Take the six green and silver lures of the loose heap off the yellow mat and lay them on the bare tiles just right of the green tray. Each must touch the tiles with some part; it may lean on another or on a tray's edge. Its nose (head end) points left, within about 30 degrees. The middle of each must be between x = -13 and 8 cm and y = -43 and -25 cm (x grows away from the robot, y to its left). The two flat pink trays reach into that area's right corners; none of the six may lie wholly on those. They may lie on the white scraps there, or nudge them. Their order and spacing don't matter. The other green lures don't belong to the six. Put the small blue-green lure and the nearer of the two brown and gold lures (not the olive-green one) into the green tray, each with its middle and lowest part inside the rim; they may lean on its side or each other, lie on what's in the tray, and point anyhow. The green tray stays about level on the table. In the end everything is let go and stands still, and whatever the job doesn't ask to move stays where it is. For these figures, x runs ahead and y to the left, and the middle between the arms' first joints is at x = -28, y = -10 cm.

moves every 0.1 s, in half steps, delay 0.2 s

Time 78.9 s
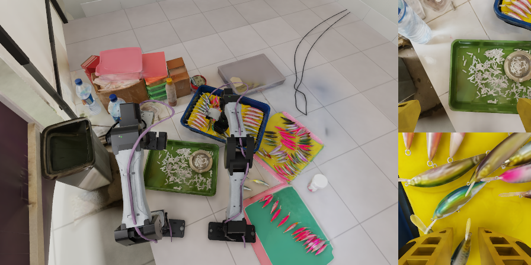C560 R532735390487599505552503585024 L456676344501589545600502495094

R511498494500506500500
R516498490500508498500
R520498489499510496500
R522498487499510496500
R520498489497510495495
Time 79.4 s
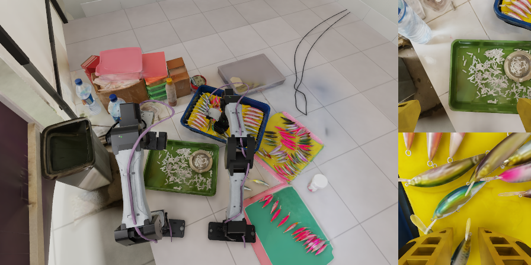C560 R532735390485599506553502585024 L456676344501589545600502495094

R518498489497508495495
R518498489497508495492
R514498488497508495492
R512498486495508495492
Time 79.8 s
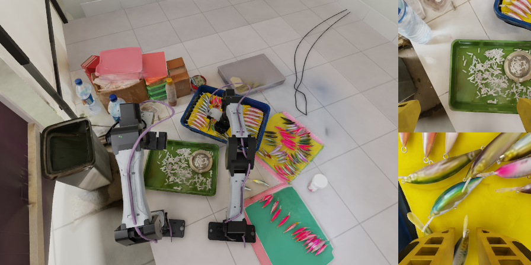C560 R533735390485599508554502584019 L456676344501589545600502495094

R510498487495506495494
R506498489497502495495
R504498490496502497495
R503498492496500499495
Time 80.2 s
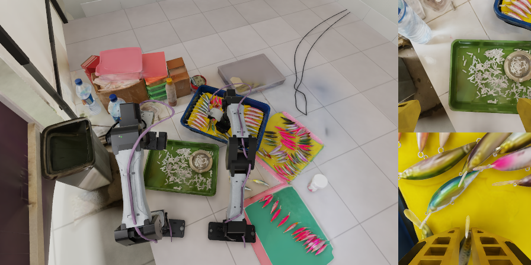C560 R534735389486599507556502583010 L456676344501589545600502495094

R501498496498500500495
R500496498500500500506
R498496500
R498498502
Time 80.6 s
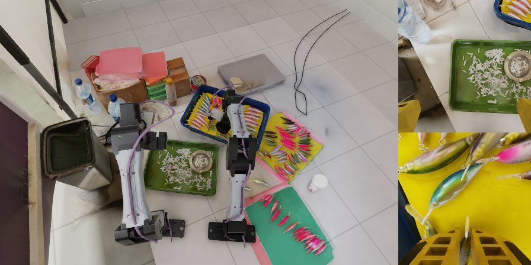C560 R535735388487599506557502582010 L456676344501589545600502495094

R498498502
R497496504
R499498504
R499496504
R499498504
R499498504
R499498504
R499498504
R499498504
R499498504
R501480504
R501462506
R501424506504500499500
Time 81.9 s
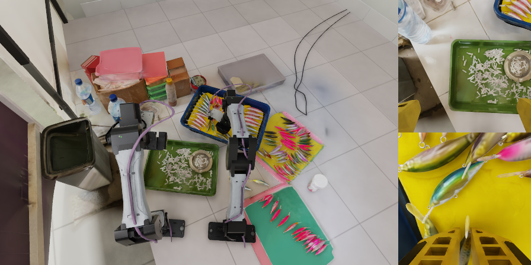C560 R535735388488599505557503582010 L456676344501589545600502495094

R501398506509500497500
R516420476504492499500
R531452444496486499500
R543472424492480499500
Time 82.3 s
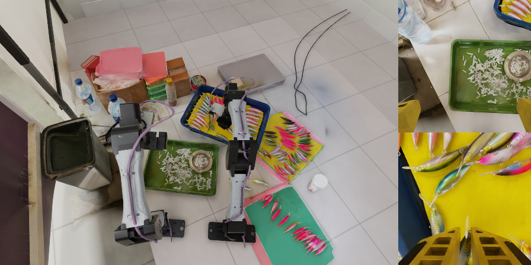C560 R536722390489599510557498582010 L456676344501589545600502495094

R550468427498476500500
R547466433502472498500
R545468434504470499500
R527478458506474501500
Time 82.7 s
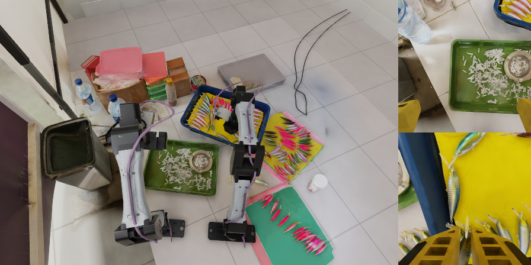C560 R543718377490599504552502585010 L456676344501589545600502495094

R529482458506474501500
R534486455504472501500
R540486440504470501500
R531484460506476501500
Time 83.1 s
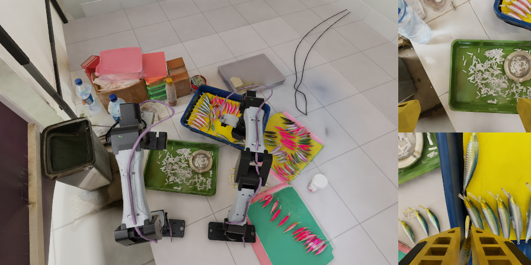C560 R549715367490599502544503590010 L456676344501589545600502495094

R531490458506476501500
R534498455506476501500
R541508438504474503500
R533500461506478503500
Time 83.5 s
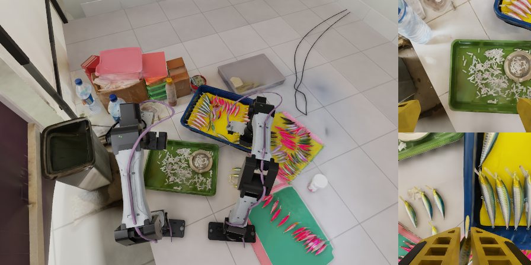C560 R556714358490600500536503593010 L456676344501589545600502495094

R534504465508476501500
R532512463508474501500
R537524445506472503500
R532514465508478501500
